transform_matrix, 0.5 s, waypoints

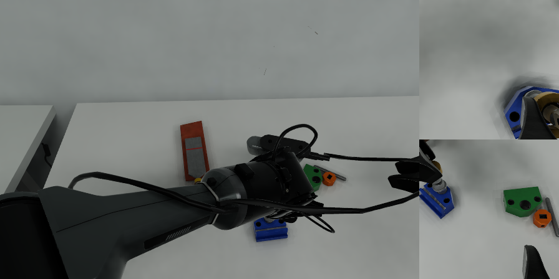R 313 -258 161, 50 58 -64, 76 -65 0, 27. L 315 -64 87, 41 -13 -90, -31 -95 -1, 29. Camera 25 29 580, 67 2 -74, -2 -100 -5
right matrix: 0.415 0.761 0.498 0.313 0.488 -0.648 0.585 -0.258 0.768 0.000 -0.640 0.161; gripper: 0.027
left matrix: 0.855 -0.314 0.412 0.315 -0.287 -0.949 -0.129 -0.064 0.431 -0.008 -0.902 0.087; gripper: 0.029

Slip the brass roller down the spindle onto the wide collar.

right matrix: 0.413 0.762 0.498 0.313 0.488 -0.648 0.585 -0.259 0.769 0.002 -0.640 0.162; gripper: 0.026
left matrix: 0.855 -0.313 0.413 0.317 -0.287 -0.950 -0.125 -0.064 0.432 -0.012 -0.902 0.070; gripper: 0.000
